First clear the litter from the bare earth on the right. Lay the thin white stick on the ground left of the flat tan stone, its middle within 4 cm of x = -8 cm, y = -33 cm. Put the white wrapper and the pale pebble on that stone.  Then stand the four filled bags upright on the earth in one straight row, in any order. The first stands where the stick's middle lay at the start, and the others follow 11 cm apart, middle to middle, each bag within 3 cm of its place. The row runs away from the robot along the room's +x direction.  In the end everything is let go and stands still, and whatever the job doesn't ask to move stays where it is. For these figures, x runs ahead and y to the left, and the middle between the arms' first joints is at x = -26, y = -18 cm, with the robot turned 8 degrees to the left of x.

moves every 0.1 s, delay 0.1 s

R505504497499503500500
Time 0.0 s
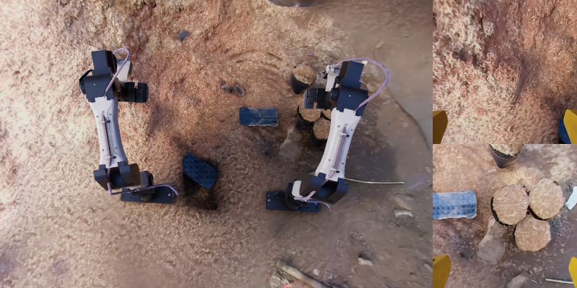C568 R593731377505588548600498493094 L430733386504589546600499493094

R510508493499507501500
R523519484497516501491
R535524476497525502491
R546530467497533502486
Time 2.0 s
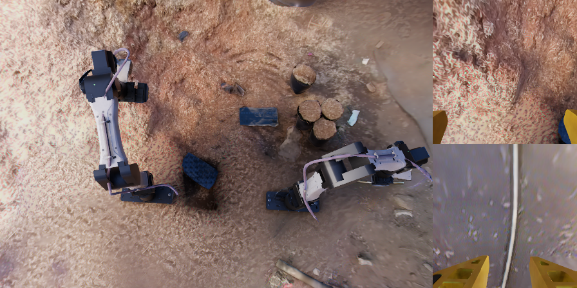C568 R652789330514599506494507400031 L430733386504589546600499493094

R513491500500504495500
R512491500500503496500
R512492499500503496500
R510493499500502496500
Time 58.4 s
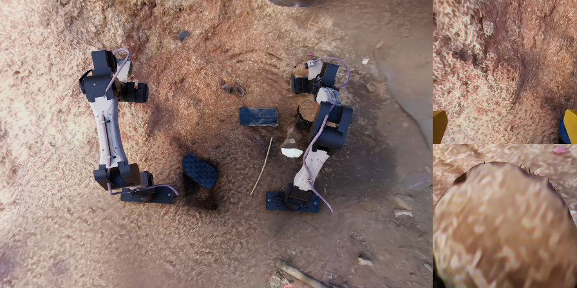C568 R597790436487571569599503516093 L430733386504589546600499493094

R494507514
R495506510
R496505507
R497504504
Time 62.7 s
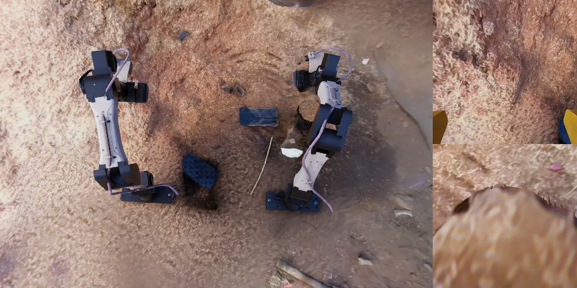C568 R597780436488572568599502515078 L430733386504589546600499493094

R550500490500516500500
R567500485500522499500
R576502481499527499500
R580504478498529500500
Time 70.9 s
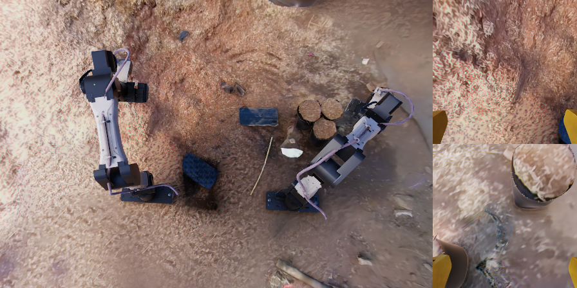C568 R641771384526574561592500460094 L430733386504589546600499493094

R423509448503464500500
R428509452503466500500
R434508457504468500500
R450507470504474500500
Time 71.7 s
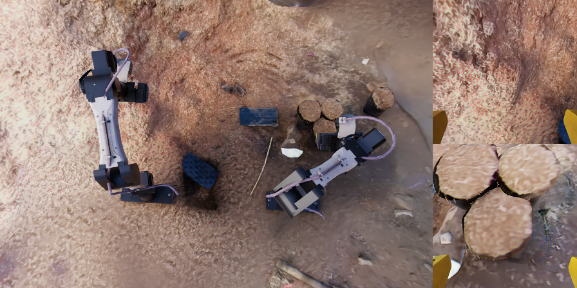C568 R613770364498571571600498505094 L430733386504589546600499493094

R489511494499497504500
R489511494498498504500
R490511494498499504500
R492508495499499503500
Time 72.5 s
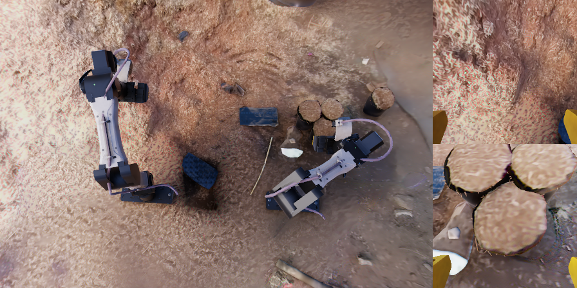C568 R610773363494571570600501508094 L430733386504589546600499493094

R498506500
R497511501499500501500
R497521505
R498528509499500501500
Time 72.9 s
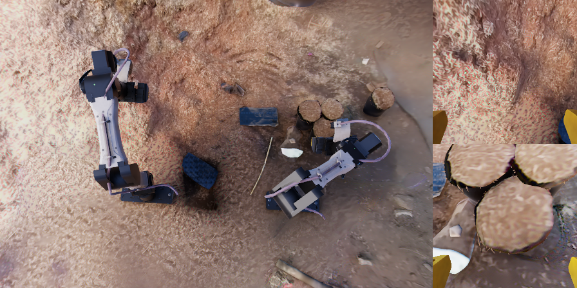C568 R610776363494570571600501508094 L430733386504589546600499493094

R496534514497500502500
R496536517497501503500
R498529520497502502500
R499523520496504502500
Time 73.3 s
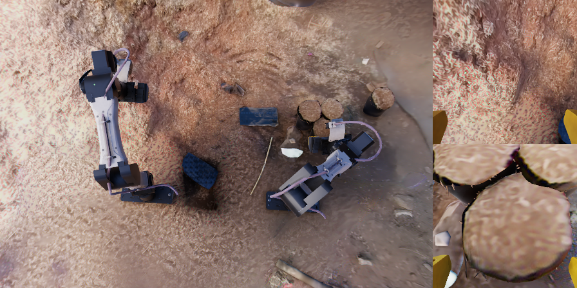C568 R609784368492569572599500511094 L430733386504589546600499493094

R500517520496504502500
R501514519496505501500
R501512516496505501500
R501510515497504501500
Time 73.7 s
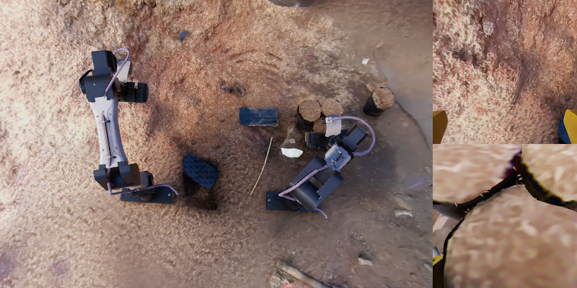C568 R608789374492570571599501511094 L430733386504589546600499493094

R502508511498504501500
R502506510498504500500
R503504507498503500500
R503504504498503500500
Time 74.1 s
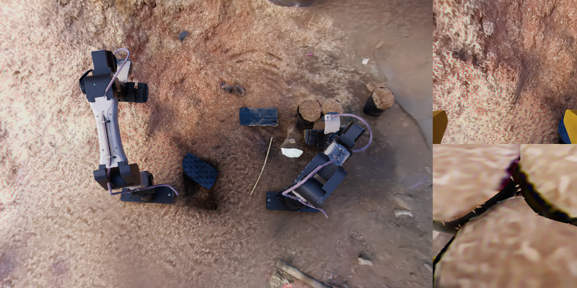C568 R608791377493570571600502509094 L430733386504589546600499493094

R503503504
R503502504
R503502504499502499495
R503502504499502499495
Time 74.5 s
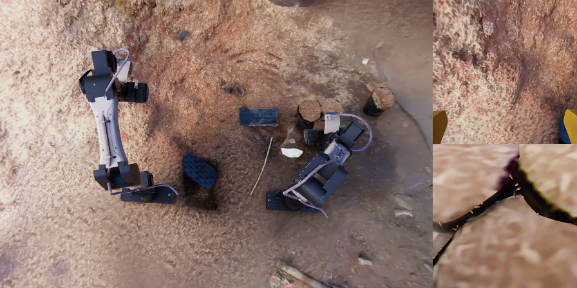C568 R608791378493571570600502508092 L430733386504589546600499493094

R502501503499502499490
R501500502499501500490
R500500502499500500490
R499499502500499501490
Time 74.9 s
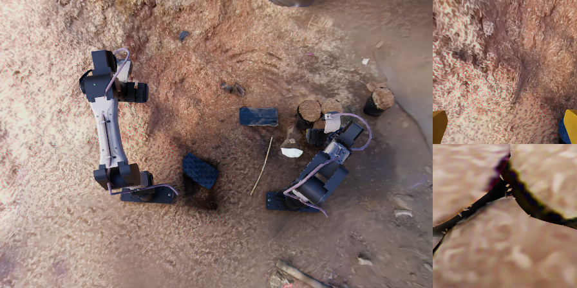C568 R609792378495571570600501506082 L430733386504589546600499493094

R499499501500499501490
R499499501500499501490
R499499501500499500490
R499499501500499500495
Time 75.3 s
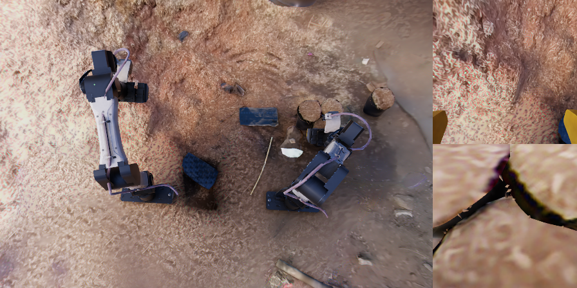C568 R609792378495572570600501506078 L430733386504589546600499493094

R499499501500499500495
R499497500500499500495
R498496499500499500505
R498487495
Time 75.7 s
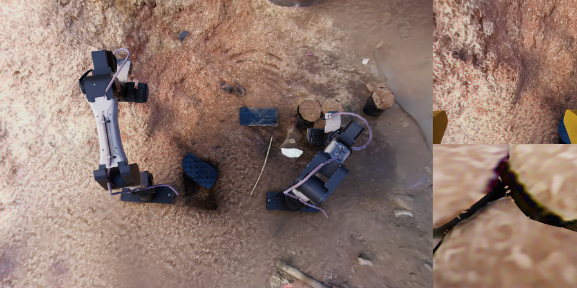C568 R609792378495572569600501506078 L430733386504589546600499493094

R499478492
R501467490
R506458492505500497500
R512455500509500494500
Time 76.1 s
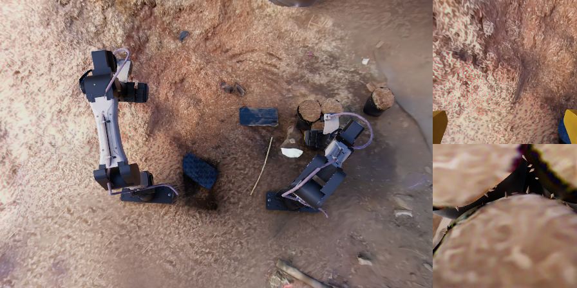C568 R605789372489578562599509506078 L430733386504589546600499493094

R515456505512500492500
R512466505510499494500
R508475504508499495500
R508479505508499495500
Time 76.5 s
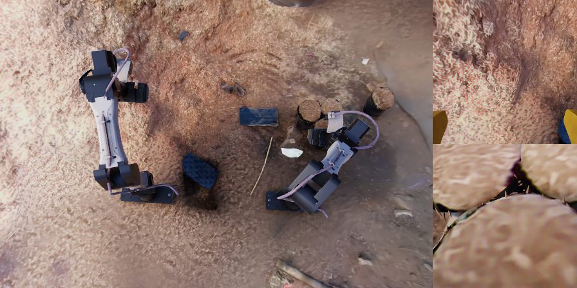C568 R607784372491576565600507506078 L430733386504589546600499493094

R508480505508499495500
R508480505508500495500
R508480505508500495500
R507482505507500496500
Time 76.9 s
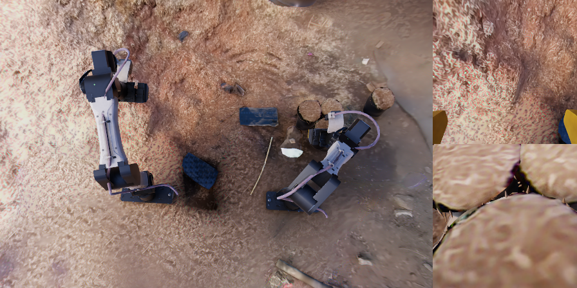C568 R607782372492575566600505506078 L430733386504589546600499493094

R505486504505499497500
R502493502503499498500
R501498501
hold
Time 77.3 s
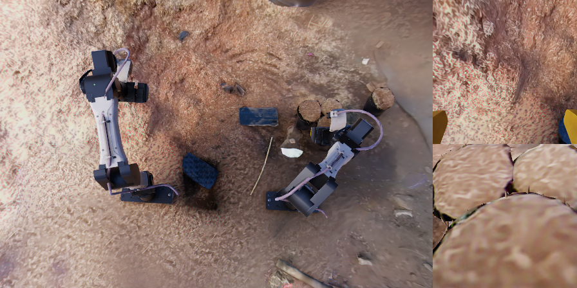C568 R609778374494571570600501508078 L430733386504589546600499493094

hold
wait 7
R506502497499503501500
R513502495499506501500
R528502491499512501500
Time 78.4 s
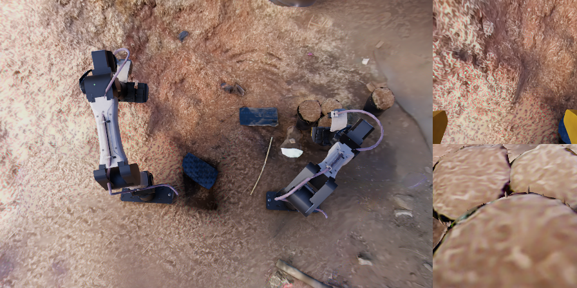C568 R611778373496571570600501505078 L430733386504589546600499493094

R541503489499517501500
R555504493499522501500
R563504498498526502500
R569504511498530501500
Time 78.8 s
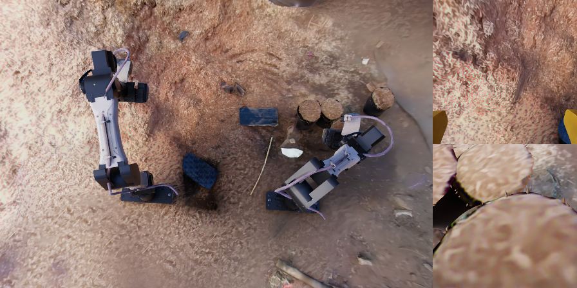C568 R624779370508570571599500488079 L430733386504589546600499493094

R572505519497533500500
R573508525496536501500
R574510527496539501500
R567514526496537500500
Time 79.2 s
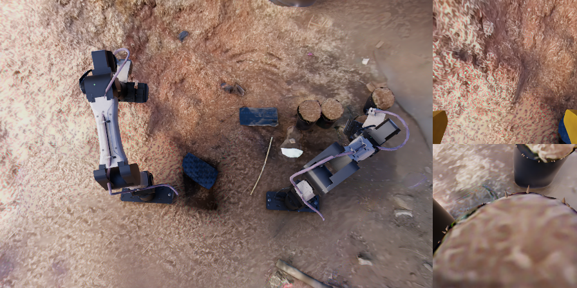C568 R650780378533570563590498456079 L430733386504589546600499493094

R561517522496535500500
R546522513496528500500
R534524509497522499500
R521522504497515499500
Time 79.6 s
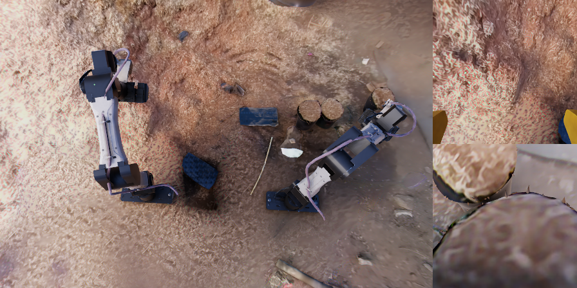C568 R666786384548571552576497435079 L430733386504589546600499493094

R514518503498510499500
R509511502498507498500
R507506502499505498500
R504505501498505498500
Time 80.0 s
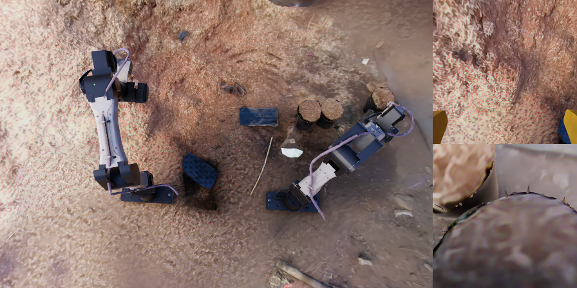C568 R668790385550571549572497431079 L430733386504589546600499493094

R503506501498504499500
R502507500497504499500
R502507500497504499500
R502507500497504499500
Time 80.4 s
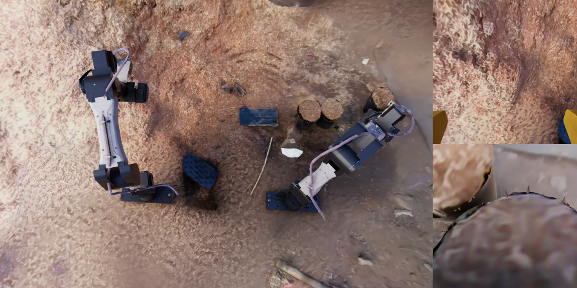C568 R669790385551571549572496430079 L430733386504589546600499493094

R502505500498503500500
R502504500
R502504499
R501504499
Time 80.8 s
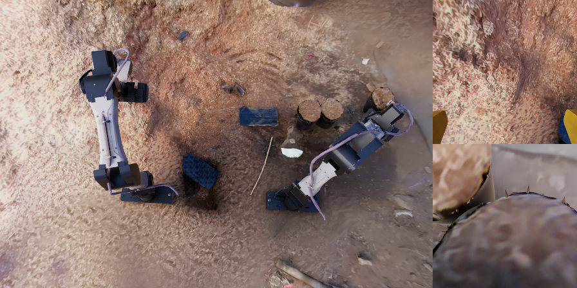C568 R669790386553571547570495429079 L430733386504589546600499493094

R500504499
R500504499
R500504499
R500504498
R499504498
R499503498
R499503498
R499503499
R499503499499500500516
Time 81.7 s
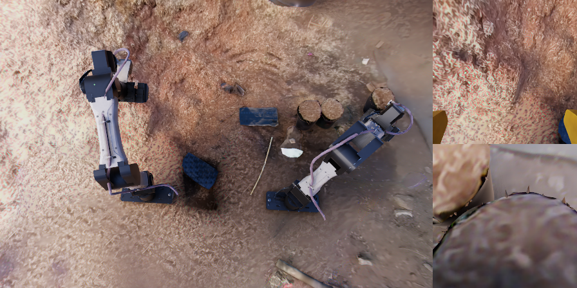C568 R669790386553571547570495428079 L430733386504589546600499493094

R499503499499500500516
R499502498499500500509
R499496499
R499496500
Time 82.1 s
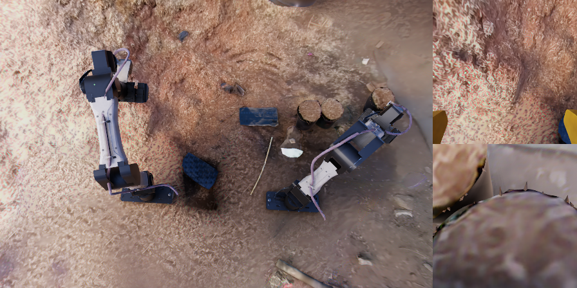C568 R670792386553572546569494428093 L430733386504589546600499493094

R499496500
R499496500
R499496500
R499496500
R499496500
R499496500
R499496500
R499497500
R499497500
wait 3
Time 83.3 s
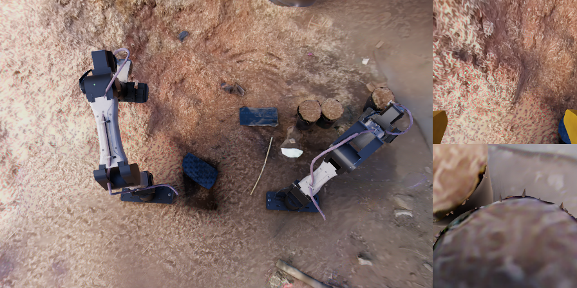C568 R670791386553571546569494428093 L430733386504589546600499493094

R499502499
R499502499
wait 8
R499500500
R498500500
R495499498
R493498496
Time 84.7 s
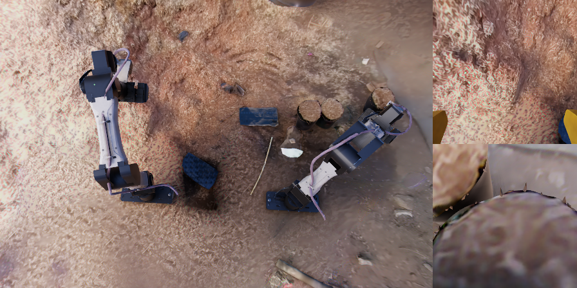C568 R669792385553572546570494428093 L430733386504589546600499493094

R489495492
R486493490
R482487486
R479483483
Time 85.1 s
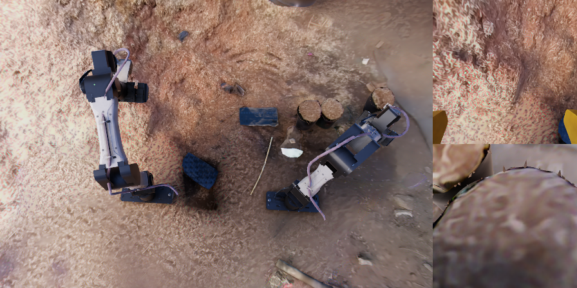C568 R664789381553571546570494428093 L430733386504589546600499493094

R478474482500500501500
R479467483
R476463490
R471464496502501500500
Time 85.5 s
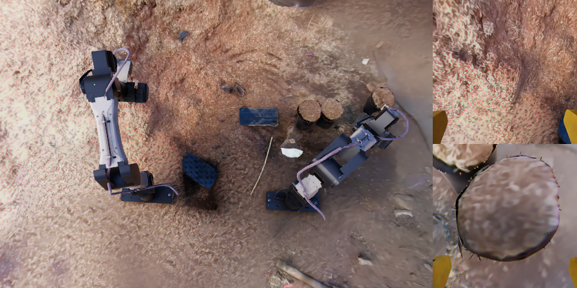C568 R656778375552572545570494429093 L430733386504589546600499493094

R457476503502503501500
R447486505502505501500
R437498506502507502500
R434504504501509503500
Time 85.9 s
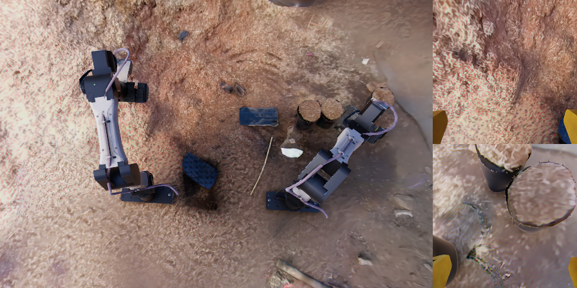C568 R636771378551571549573494432093 L430733386504589546600499493094

R434506503501510503500
R435505503502512503500
R436504504503513502500
R438503504504514502500
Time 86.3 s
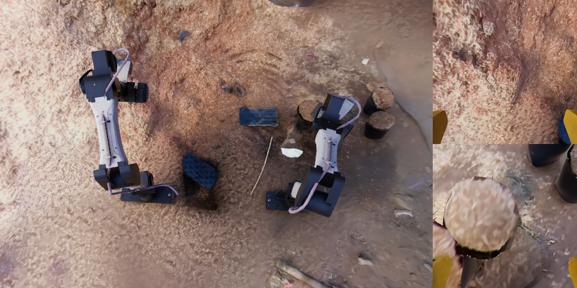C568 R609773382548574548574495433093 L430733386504589546600499493094

R445500505505514501500
R452497509507514500500
R467492514508513500500
R478490514508512500500
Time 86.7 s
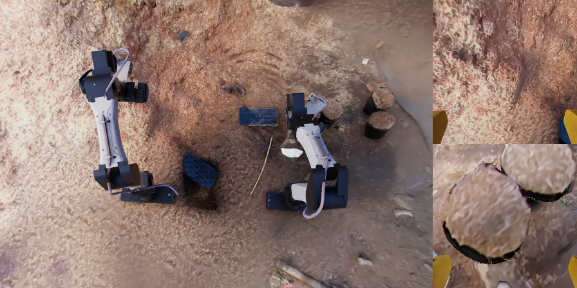C568 R589775383549574546572495431093 L430733386504589546600499493094

R492491511507510500500
R498493509505507500500
R501494507503506499500
R501495507502504499500
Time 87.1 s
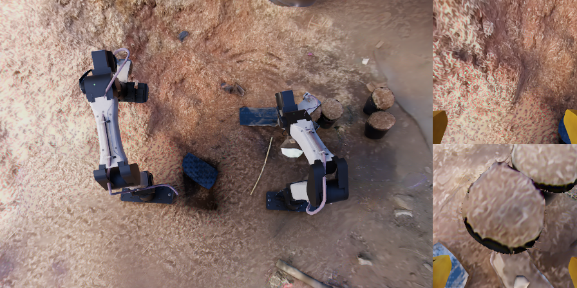C568 R587774384551573545568499426093 L430733386504589546600499493094

R500495508502503499500
R500495508502503499500
R500496506
R500498503
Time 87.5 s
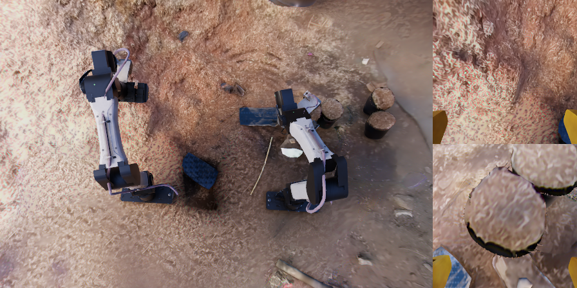C568 R587773385552572545566499425093 L430733386504589546600499493094

hold
hold
hold
R501505500499500499500
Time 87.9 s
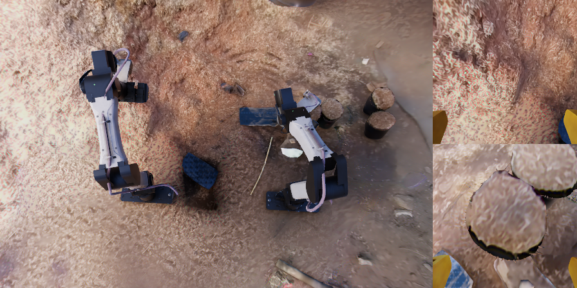C568 R587773386553572545565499424093 L430733386504589546600499493094

R503510500
R505522502498500499500
R508533503
R514543502495500499500
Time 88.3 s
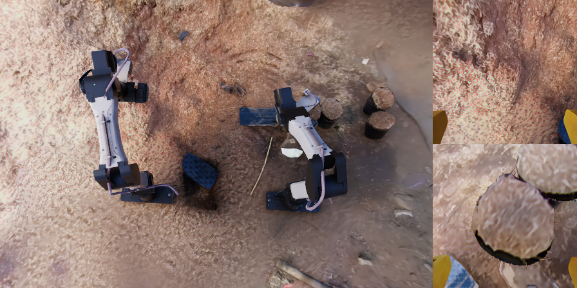C568 R586774388553570548565502424093 L430733386504589546600499493094

R518545503494499499500
R519537506494498499500
R518532506493497500500
R516526505494497500500
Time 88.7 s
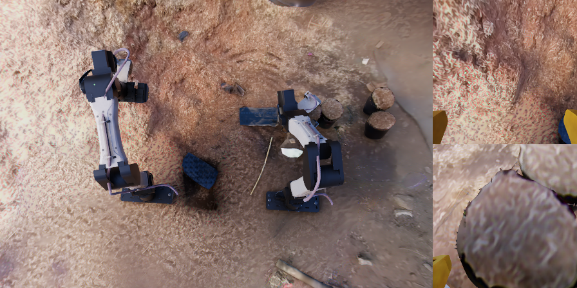C568 R592784393555569547563502423093 L430733386504589546600499493094

R515523504494496501500
R511520504495496501500
R509519504495495502500
R506516502496496502500
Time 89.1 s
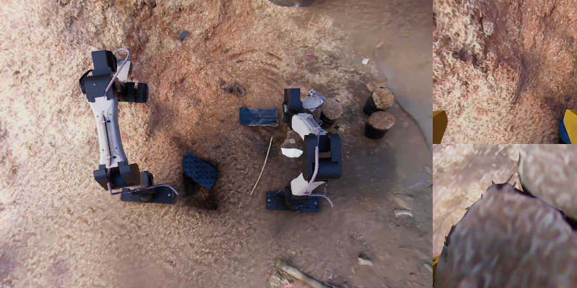C568 R597788397556569546563500423093 L430733386504589546600499493094

R505512501497496502500
R502510499497496502500
R502509498497497502500
R501509497497497502500
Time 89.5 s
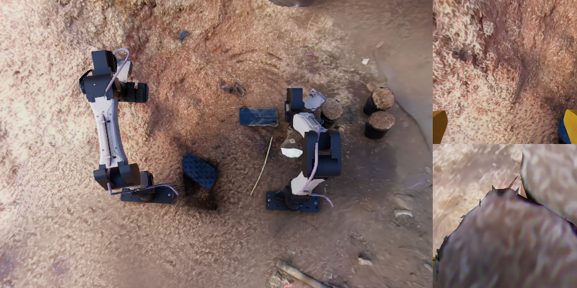C568 R598789397555570546564499423093 L430733386504589546600499493094

R501508497498498502500
R501508497498498502495
R501508497498498502495
R500507497498498501490
